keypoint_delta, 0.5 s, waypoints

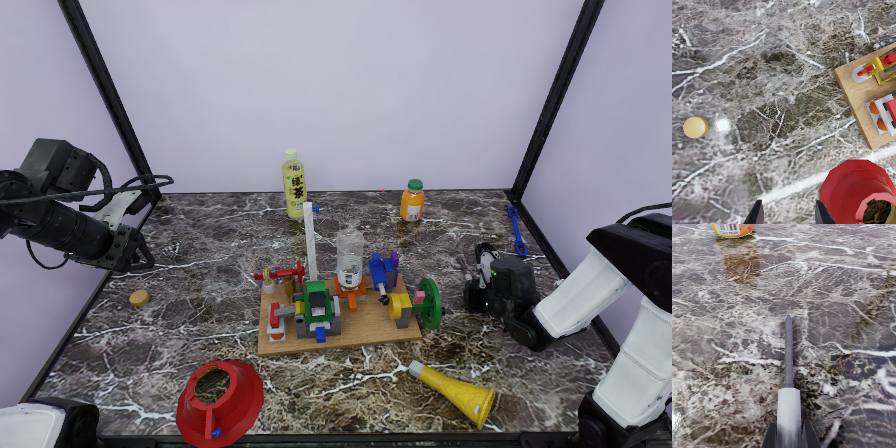R 313 639 522, -5 53 85, 100 0 6, 14. L -339 429 408, 22 88 42, 95 -9 -30, 30. Camera 653, -1 65 76, 100 1 0

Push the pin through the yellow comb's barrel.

R501465498514503500489502498 L516517502520496486518497505
